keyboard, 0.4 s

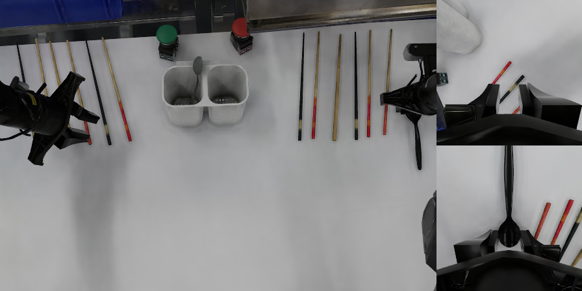R 374 998 406, -1 98 18, -100 0 -1, 34. L -232 923 338, 50 86 13, -47 40 -79, 22. Camera 1019, 0 95 31, 100 0 0

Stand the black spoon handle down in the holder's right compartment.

R> a66 r67 w15 i13 q2 l1 x34 L> a66 f32 s7 i7 e20 j24
